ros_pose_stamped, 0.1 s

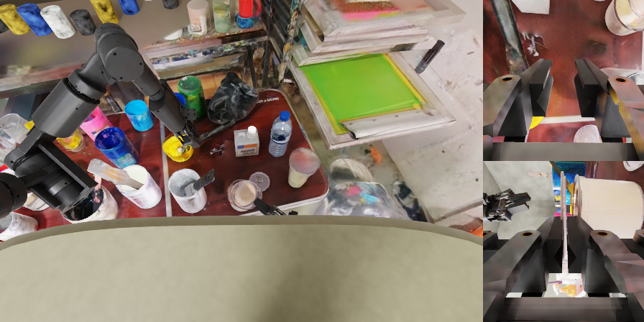R 361 -53 85, 66 75 0, 1 -1 -100, 3. L 530 144 205, 4 -25 -97, -99 -15 0, 21. Base. Head 0 60. Camera 119 -2 785, 50 0 -87, -1 -100 -1
right_pose: {position: {x: 0.3606, y: -0.0526, z: 0.0847}, orientation: {x: -0.665, y: 0.241, z: -0.254, w: 0.660}}
right_gripper: {position: 0.0035}
left_pose: {position: {x: 0.5304, y: 0.1440, z: 0.2046}, orientation: {x: 0.751, y: -0.647, z: 0.099, w: 0.084}}
left_gripper: {position: 0.0210}
base: {forward: 0.0000, left: 0.0000, turn_left: 0.000}
head: {pan: 0.000, tilt: 1.051}

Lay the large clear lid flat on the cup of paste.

right_pose: {position: {x: 0.3603, y: -0.0530, z: 0.0764}, orientation: {x: -0.665, y: 0.241, z: -0.254, w: 0.660}}
right_gripper: {position: 0.0000}
left_pose: {position: {x: 0.5305, y: 0.1439, z: 0.2046}, orientation: {x: 0.751, y: -0.647, z: 0.099, w: 0.083}}
left_gripper: {position: 0.0220}
head: {pan: 0.000, tilt: 1.050}
